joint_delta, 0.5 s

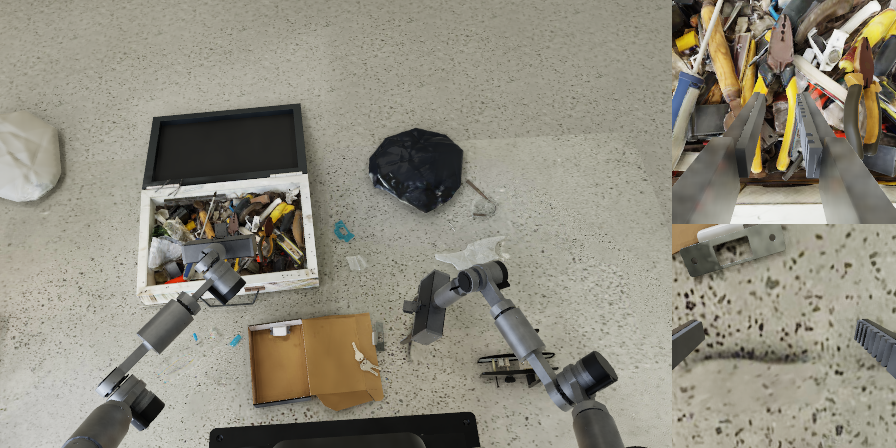R joints 140 -78 -136 -45 59 76 -56, 435 -181 41, 1 32 -95, 96 -27 -8, 91. L joints -123 -87 139 -64 0 62 -52, 647 265 152, 56 2 -83, 6 -100 1, 19. Camera 15 8 1428, 46 -1 -89, -5 -100 -1

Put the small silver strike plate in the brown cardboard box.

R489468461484551445392501 L500500500500500500500499
